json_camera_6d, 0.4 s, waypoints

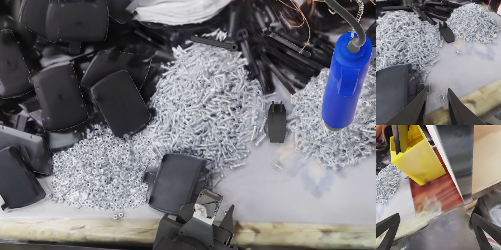R 362 158 1038, 9 -58 81, 89 42 20, 99. L 41 111 1115, 40 -54 74, 89 41 -19, 27. Camera 1139, -10 -27 -96
{"right": {"position": [0.362, 0.158, 1.038], "rotation": [0.451, -0.704, -0.549, 0.888, 0.416, 0.196], "gripper": 0.099}, "left": {"position": [0.041, 0.111, 1.115], "rotation": [0.200, -0.734, -0.649, 0.894, 0.408, -0.186], "gripper": 0.027}}

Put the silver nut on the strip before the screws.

{"right": {"position": [0.363, 0.160, 1.040], "rotation": [0.451, -0.704, -0.549, 0.888, 0.416, 0.196], "gripper": 0.099}, "left": {"position": [0.049, 0.114, 1.131], "rotation": [0.204, -0.755, -0.623, 0.891, 0.407, -0.201], "gripper": 0.028}}
